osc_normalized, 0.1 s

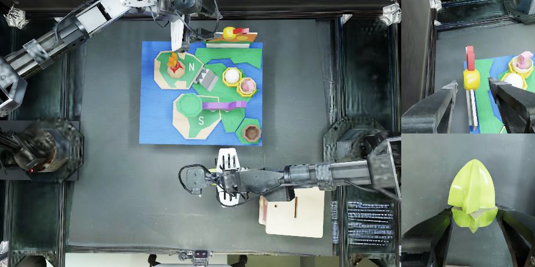R -72 -58 40, -4 22 -98, 100 3 -3, 45. L 294 -39 231, -2 -88 -48, -100 5 -6, 35. Camera 6 -14 861, 5 2 -100, 0 -100 -2

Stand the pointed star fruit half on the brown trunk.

[-0.003, 0.001, 0.025, 0.004, 0.001, 0.000, 1.00, 0.000, 0.000, 0.000, 0.000, 0.000, 0.000, -0.19]
